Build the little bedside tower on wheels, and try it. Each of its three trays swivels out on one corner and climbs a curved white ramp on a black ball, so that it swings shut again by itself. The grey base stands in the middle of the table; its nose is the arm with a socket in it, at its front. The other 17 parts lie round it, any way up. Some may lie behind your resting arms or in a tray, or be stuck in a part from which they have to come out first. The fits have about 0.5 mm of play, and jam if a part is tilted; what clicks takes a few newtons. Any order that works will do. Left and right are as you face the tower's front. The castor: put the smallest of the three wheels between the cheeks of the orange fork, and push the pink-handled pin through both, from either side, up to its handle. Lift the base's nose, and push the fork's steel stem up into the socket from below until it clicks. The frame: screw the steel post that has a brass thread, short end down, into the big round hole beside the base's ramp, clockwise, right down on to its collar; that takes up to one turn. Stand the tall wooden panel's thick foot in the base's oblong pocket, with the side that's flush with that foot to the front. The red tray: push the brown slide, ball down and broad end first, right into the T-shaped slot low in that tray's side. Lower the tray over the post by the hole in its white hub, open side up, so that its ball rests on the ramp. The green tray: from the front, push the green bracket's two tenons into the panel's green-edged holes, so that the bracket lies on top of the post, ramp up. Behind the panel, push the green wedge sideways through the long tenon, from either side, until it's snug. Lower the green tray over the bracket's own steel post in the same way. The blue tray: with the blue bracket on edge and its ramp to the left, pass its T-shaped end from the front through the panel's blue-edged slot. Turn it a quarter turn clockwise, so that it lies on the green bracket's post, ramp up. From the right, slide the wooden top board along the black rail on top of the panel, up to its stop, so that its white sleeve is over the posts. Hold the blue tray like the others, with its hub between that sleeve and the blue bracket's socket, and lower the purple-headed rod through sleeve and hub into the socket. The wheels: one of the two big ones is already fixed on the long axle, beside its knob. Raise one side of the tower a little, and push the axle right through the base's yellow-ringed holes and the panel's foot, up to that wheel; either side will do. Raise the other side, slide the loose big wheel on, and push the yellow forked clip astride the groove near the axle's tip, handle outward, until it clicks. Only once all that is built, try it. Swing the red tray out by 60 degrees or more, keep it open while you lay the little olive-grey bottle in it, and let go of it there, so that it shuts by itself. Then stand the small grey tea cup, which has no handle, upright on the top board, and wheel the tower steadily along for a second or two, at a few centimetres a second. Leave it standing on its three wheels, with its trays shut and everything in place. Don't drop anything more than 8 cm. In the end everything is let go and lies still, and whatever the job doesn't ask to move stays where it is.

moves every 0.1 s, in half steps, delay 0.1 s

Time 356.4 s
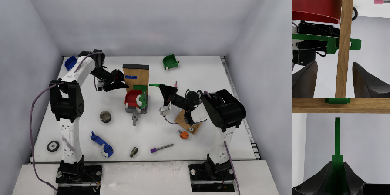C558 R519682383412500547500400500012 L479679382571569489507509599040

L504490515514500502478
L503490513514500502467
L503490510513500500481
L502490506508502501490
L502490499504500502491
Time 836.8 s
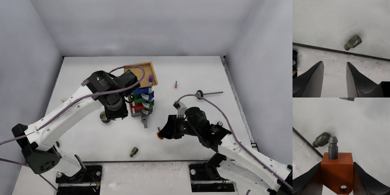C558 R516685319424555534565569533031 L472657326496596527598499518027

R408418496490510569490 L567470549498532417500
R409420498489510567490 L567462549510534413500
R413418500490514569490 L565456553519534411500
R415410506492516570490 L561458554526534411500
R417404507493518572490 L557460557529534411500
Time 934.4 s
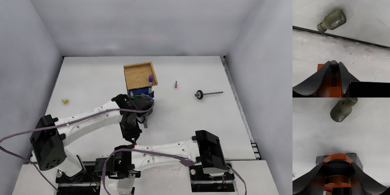C558 R487688297504597525400502509028 L486687310500600499596500529010

R496502495491498505490 L504504505
R496502495491498505490 L504504505
R498502497488498504490 L505502506
R499500496491498505490 L505502506
R498500494491498505490 L506500508
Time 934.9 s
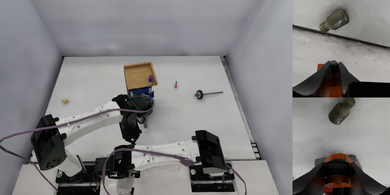C558 R487688297503597523400501509028 L486687310499600498596501529010

R499500496492498503490 L506500508
R499498496492498503490 L506500508
R499498496492498503490 L506500508
R499498496492498503490 L508498507
R499498496492496503490 L506498508
R499498496492496503490 L506498508
R499498496492498503490 L506498508
R499498496492498503490 L508498507505500496491
R499498496492498503490 L509498508505500496491
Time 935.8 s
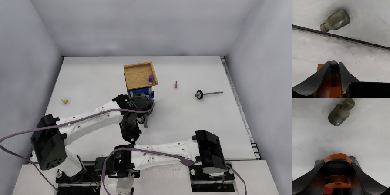C558 R487688297503597522400501509028 L486687310499600498596502529010

R499498496492498503490 L509498508505500496491
R500498497495498504490 L507498509505500496491
R499498496495498504490 L507498509505500496491
R500498497495498504490 L509498508505500496491
R500498497495498504490 L509498508505500496491
R500498497495498504490 L509498508505500496491
R500498497495498504490 L509498508505500496491
R500498497495498504490 L509498508505500496491
R500498497495498504514 L504498505502500499491
R500498497495498504508 L500500500500500500491
R500496497497498502507
R501506492 L505494496
R503522488495498494500 L509488498499500493491
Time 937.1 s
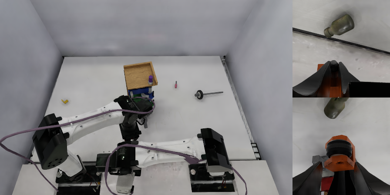C558 R486685298498598522401496509036 L484689310495600499596505529010

R504528486494498492500 L509486498498500491491
R504528486494498492500 L510486497498498491491
R504528486493498491500 L510484497498498491491
R506528485494498489500 L512484499498498491491
R506528485494498489500 L512484499498500491491
R504528486494498492500 L512484499498500491491
R503528485494498492500 L512484499498500491491
R503528485494498492500 L512484499498500491491
R504528486493498491500 L512484499497500490491
R504528486494498489500 L512484499498500491491
R505522471495500484500 L512484499498500491491
R502516455494500479500 L513484497498500491491
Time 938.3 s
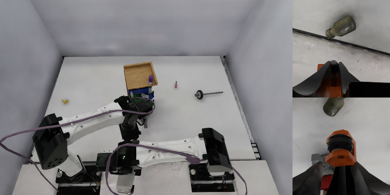C558 R486684298498597522400496509036 L484690310494600499596506529010

R501486459498504484500 L512484499498500491491
R502466468500508490500 L512484499498500491491
R514470479500508490500 L512484499498500491491
R524490514503524495500 L488484507498484491491
R533510542504536499500 L464484519500470490491
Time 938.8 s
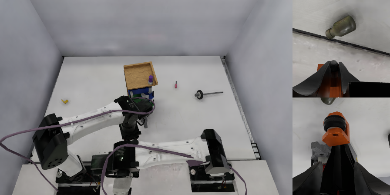C558 R485675296497597524401495510036 L484690310494600499596506529010

R527518535503532500500 L465486517501470492491
R529510546503538508500 L452488520502462493491
R523504543506540513500 L450490517502460493491
R524498550506546521500 L432498518502452496491
R525492557507548525500 L428498519503446495491
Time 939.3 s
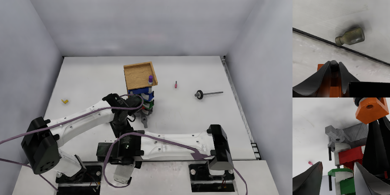C558 R491673306499596529405490530036 L475689313495600498588505547010

R526488559507550528500 L434500516506446495491
R525488557508550529500 L437506514505446496491
R525492554508550529504 L445514518506446498491
R527494553509548528500 L453518524506444498491
R527498550508548527500 L464522531509444498491
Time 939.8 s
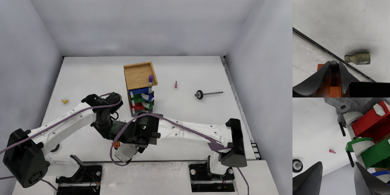C558 R499665320492592538421471554037 L461691314495600497568506573010

R527502547508548527500 L474524541510446497491
R527504547508550529500 L482528552512446499491
R529506546508550529500 L487530558513444497491
R530506545509550531500 L490534561512444499491
R529506543509550531500 L488540563510442500491
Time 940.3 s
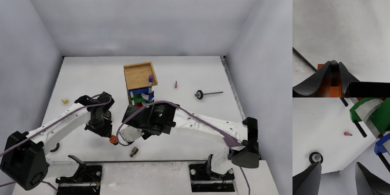C558 R509661330490587548446455571039 L456696319495600497542504591010

R528506542510550533500 L491544553509452498491
R528506542510548533500 L493546546509462498491
R529508540512548531500 L496546534509476498491
R530508538513548533500 L500544528509484498491
R530508538513548533500 L500532523509490498491
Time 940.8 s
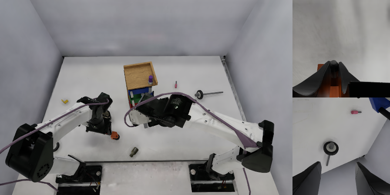C558 R520657338492581558476441578039 L454704325495600497520504598010

R531508536514548534500 L500518523509492498491
R531506536514548534500 L499506521509494498491
R532506534514548534500 L499502518506494498491
R532506534516546536500 L497504512504494499491
R532508534516546536500 L497502512504494499491
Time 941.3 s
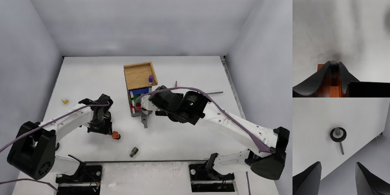C558 R532654344497573568510432573039 L455707326495600499518502598010

R533510532516546536500 L497502512504496499491
R532508531519546536500 L496502511504496499491
R531510529519546536500 L496502511
R532510528520546535500 L496504511
R526512530521544537500 L496502511
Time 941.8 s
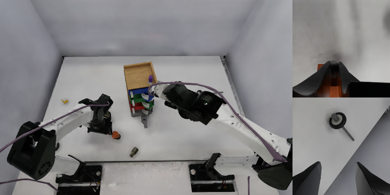C558 R545652348505565576541429558039 L455707326495600499518502598010

R520516532520542538500 L496504511
R506528543518540539500 L496502511
R494536553518540542500 L496502511
R473554569515538544500 L495502509
R456568580512534547500 L496502511
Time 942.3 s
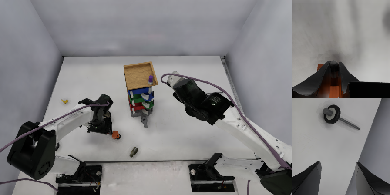C558 R553653352514558580566434536039 L455707326495600499518501598010

R449566574508526539500 L496502511
R444576575507522541500 L496502511
R441578574506520543500 L496502511
R443578573505518542500 L496502511
R443588576503518543500 L496502508
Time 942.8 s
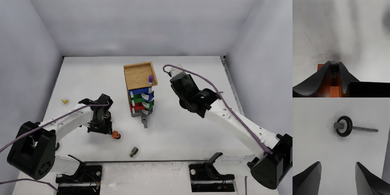C558 R551662363519556580582446518039 L455707327495600500518501598010

R443594576505518545500 L497502505
R447588572505516545500
R450594572506516546500
R453594573507516548500
R455590569506516543500
